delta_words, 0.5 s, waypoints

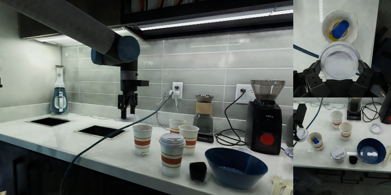R -77 145 656, 0 100 0, -37 0 -93, 73. Camera 308, 0 10 100, 100 -3 0

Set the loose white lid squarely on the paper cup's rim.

R right 58 down 4 near 25 tipaway 0 close 9
